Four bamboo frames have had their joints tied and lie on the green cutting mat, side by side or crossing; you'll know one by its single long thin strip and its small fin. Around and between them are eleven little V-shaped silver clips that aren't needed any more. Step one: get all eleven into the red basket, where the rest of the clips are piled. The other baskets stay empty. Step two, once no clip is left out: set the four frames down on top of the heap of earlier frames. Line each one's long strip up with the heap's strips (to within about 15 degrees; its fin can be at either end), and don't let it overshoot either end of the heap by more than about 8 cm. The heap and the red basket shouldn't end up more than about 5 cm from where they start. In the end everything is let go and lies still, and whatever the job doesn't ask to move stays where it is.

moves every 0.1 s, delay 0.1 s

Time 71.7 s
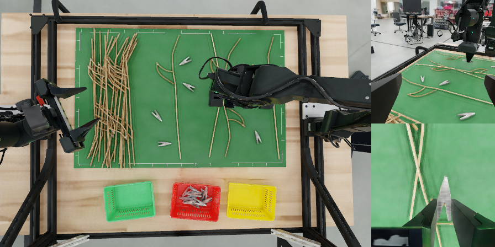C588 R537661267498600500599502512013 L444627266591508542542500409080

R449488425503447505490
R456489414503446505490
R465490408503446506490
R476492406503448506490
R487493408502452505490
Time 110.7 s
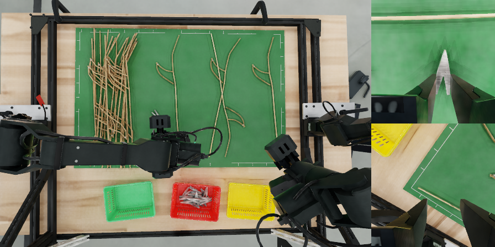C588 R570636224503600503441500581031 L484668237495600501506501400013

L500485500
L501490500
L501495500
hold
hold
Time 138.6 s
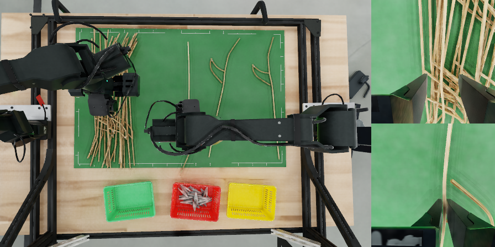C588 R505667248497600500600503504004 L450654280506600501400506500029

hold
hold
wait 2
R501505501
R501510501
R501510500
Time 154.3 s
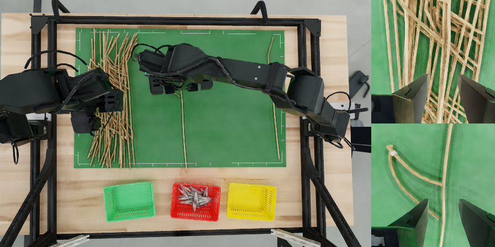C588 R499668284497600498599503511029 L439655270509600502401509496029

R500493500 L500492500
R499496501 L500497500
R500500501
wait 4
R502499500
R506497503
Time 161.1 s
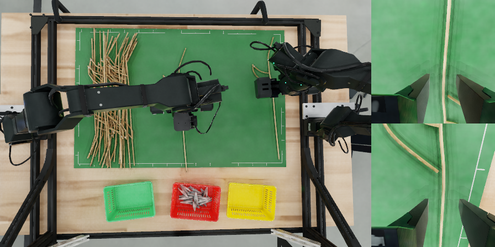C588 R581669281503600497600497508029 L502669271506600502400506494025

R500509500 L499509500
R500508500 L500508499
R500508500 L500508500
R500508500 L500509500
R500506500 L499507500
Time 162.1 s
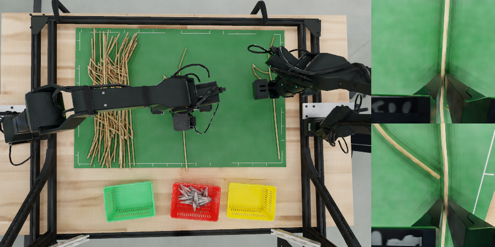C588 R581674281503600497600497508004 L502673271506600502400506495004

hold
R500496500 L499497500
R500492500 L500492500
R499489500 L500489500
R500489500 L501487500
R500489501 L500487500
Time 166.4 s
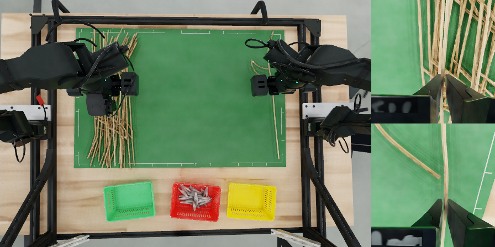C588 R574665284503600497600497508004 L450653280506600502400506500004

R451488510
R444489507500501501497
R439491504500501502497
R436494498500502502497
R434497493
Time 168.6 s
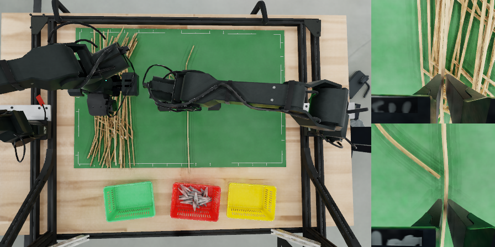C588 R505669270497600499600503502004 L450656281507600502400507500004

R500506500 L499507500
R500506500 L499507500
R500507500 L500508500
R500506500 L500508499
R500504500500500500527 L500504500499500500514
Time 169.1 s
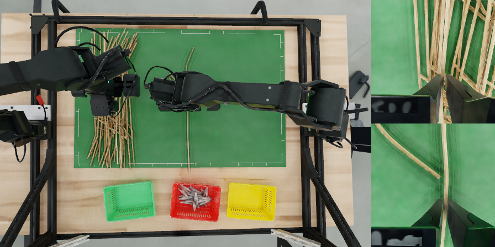C588 R506672270497600499600503502004 L450659281507600502400507499004

R500501500500500501527 L499502500499500500510
R500501500500500500520 L499501499500500500506
R500500499
hold
hold
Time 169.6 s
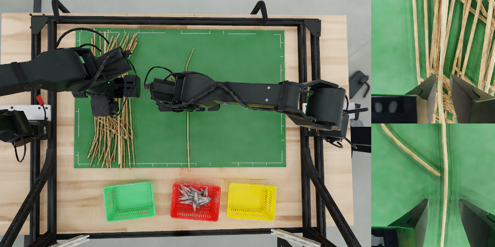C588 R506673270497600499600503502029 L450660280507600501400507500013

hold
R500496500 L500494500
R500491500 L499490500
R500488500 L501486500500500499517
R500488500 L501486500500500500517
R500488500 L501486501500500500510
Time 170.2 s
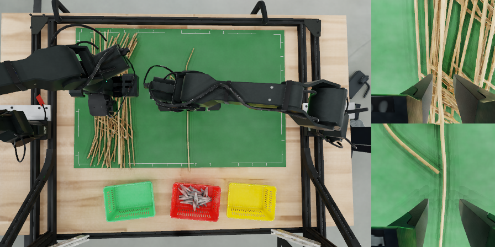C588 R506669270498600499600502502029 L450655280507600501400507500028

R499487500 L501487501
R500492500 L500492500
R500497500 L500497500
hold
hold
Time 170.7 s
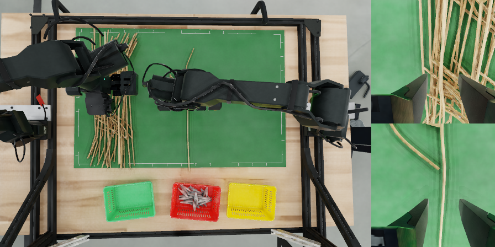C588 R506666270497600499600503502029 L450652280507600501400507499029

R503497499
R512490498
R526482495
R540475493500500499500
R551472491500500498500
R560474489500500497500
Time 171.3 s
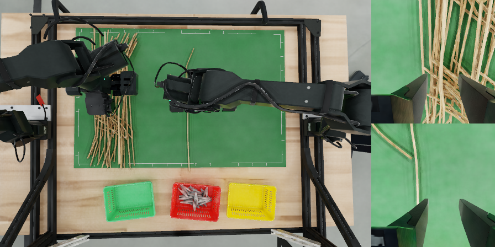C588 R520656268498600499600502502029 L450652280507600501400507499029

R567479488
R568484488500500498500
R566491488500500498500
R562497489500500497500
R553501491
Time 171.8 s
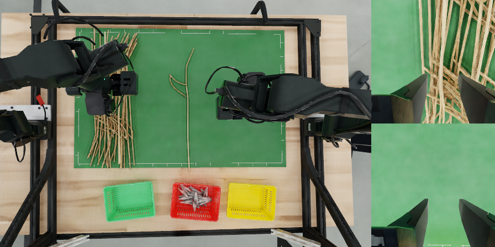C588 R553648262502600499600498502029 L450652280507600501400507499029

R540503493
R524503496
R509501498
hold
hold
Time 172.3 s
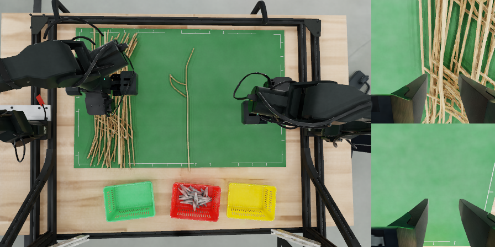C588 R564648260503600499600497502029 L450652280507600501400507499029

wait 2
L503500500
L512499502
L525498502500499499500
L536498502
L545499501
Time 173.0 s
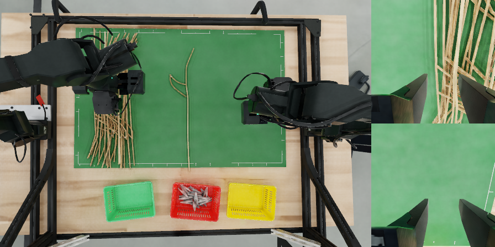C588 R564648260503600499600497502029 L459652281508600501400508499029

L551502499500499499500
L556505495
L558509492500498499500
L557513488500498499500
L553516485500498498500
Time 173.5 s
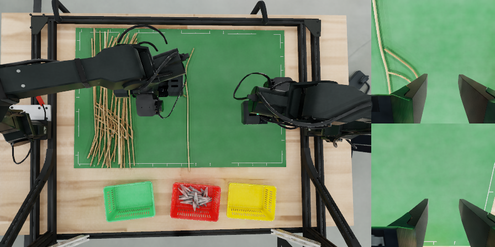C588 R564648260503600499600497502029 L486656279509600502400509497029

L548517484
L541518483
L533517484500499499500
L524514487
L514509492
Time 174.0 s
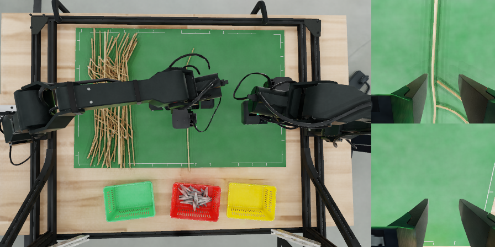C588 R564648260503600499600497502029 L505665271511599503401511496029

L506503497
hold
hold
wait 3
L501506501500501500495
L501511500500503500495
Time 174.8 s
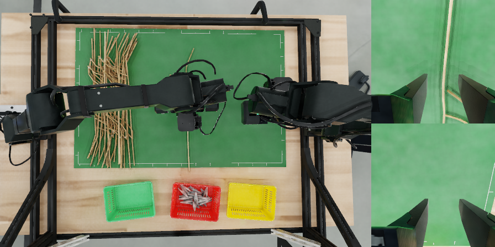C588 R564648260503600499600497502029 L507666271511599503401511496027

L500514500
L500514500
L500508500
L500508500
L500510500
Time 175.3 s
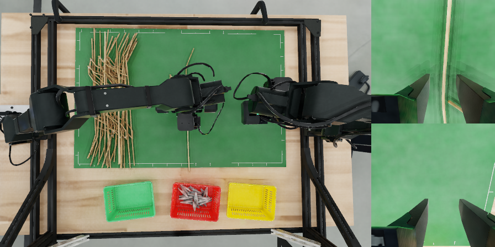C588 R564648260503600499600497502029 L507671271511599503401511499024

L499510500
L499505500500500501475
L499502500500500501475
L500502500500500500487
L499502499
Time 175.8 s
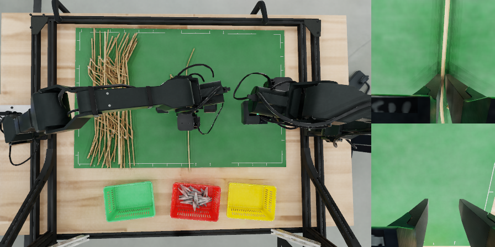C588 R564648260503600499600497502029 L507673271511599503401511499004

L499502500
hold
L499496500
L500491500
L500489500
L501486500
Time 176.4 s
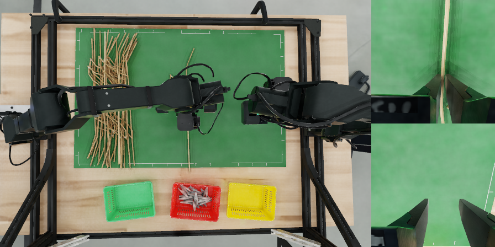C588 R564648260503600499600497502029 L506672271510599503400510498004

L501486500
L502485500
L501486500
L500487500
L501490500
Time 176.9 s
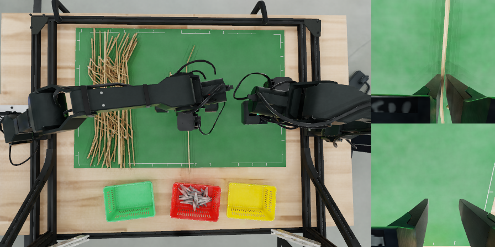C588 R564648260503600499600497502029 L507666271510599503401510498004

L501495500
L501497500
hold
L501497500
L501497500
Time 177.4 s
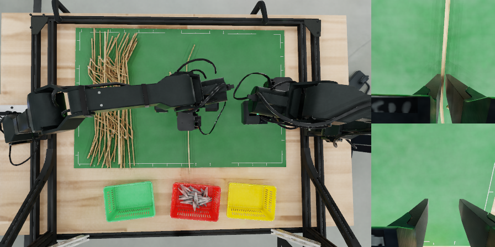C588 R564648260503600499600497502029 L507665271510599503401510498004

hold
hold
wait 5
L497498502
L488494507500500501497
L474488512500500503497
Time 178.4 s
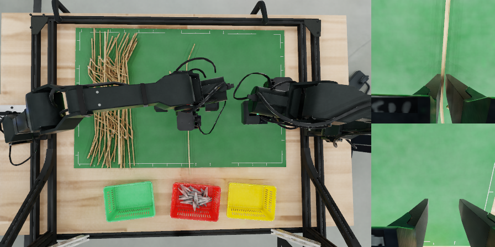C588 R564648260503600499600497502029 L505663272510599503401510498004

L461484517500501504497
L450482518500501505497
L441483517500500505497
L435485514500500505497
L432488511499500505497
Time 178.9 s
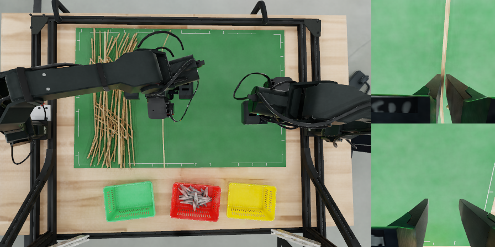C588 R564648260503600499600497502029 L480654280503600502400503498004

L433492507499501505497
L438495502499501505497
L447498499499500504497
L460500497498500503497
L476501497
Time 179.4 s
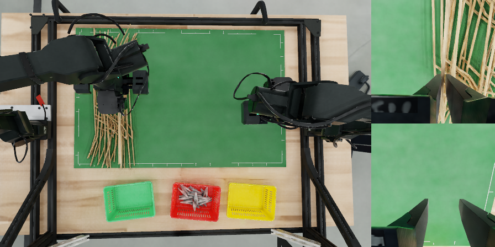C588 R564648260503600499600497502029 L452650281497600500400497499004

L490501499
L498500500
hold
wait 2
L499506499
L500512498
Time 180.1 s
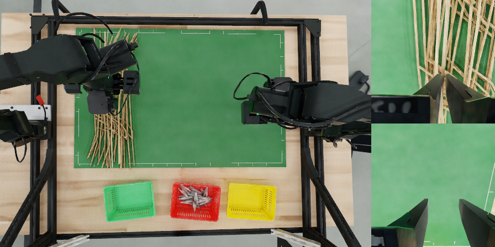C588 R564648260503600499600497502029 L449650280497600499400497500004

L499509499
L499509500
L499511500
L499510499
L500508499
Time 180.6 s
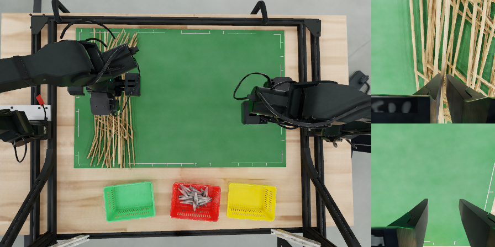C588 R564648260503600499600497502029 L449655280497600500400497500004

L500509499
L499510500
L500507500
L499503500500500501514
L499501499500500501510
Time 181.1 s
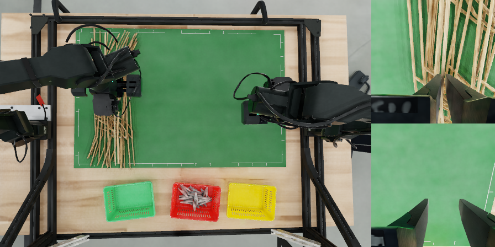C588 R564648260503600499600497502029 L449658280497600500400497500006

L500501499500500500506
hold
hold
hold
L500495500
L500490500
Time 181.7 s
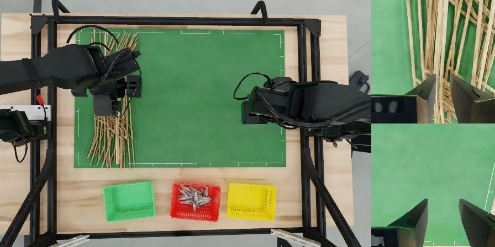C588 R564648260503600499600497502029 L449658280497600500400497500013

L500488500
L500488500
L500488501500500500517
L500488501500500500517
L501492500500500500510
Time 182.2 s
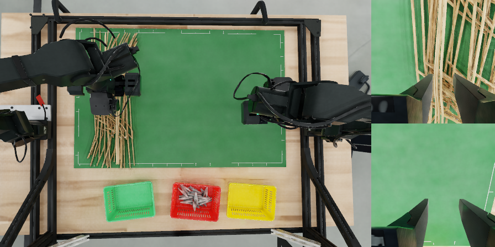C588 R564648260503600499600497502029 L449652280497600499400497500028

L500497500
hold
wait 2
L493497496
L479491490
L475491489
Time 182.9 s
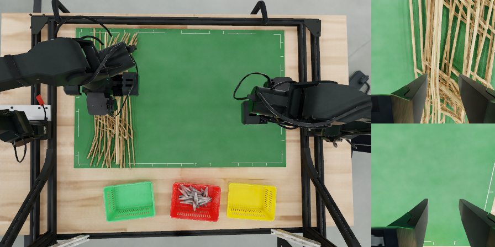C588 R564648260503600499600497502029 L446650279497600500400497500029

L485496493
L495499498
hold
hold
hold
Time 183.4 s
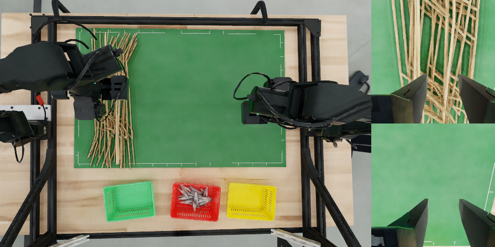C588 R564648260503600499600497502029 L442649277496600499400496500029

hold
hold
hold
hold
hold
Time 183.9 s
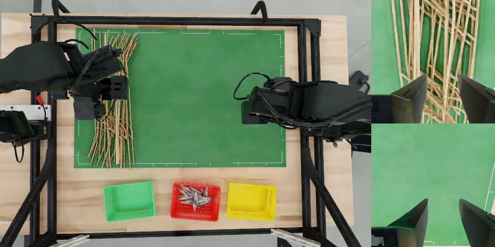C588 R564648260503600499600497502029 L442649277496600499400496500029

hold
hold
hold
hold
hold
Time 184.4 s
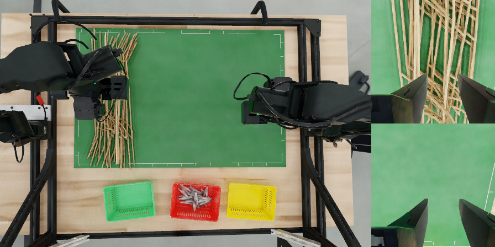C588 R564648260503600499600497502029 L442649277496600499400496500029

done
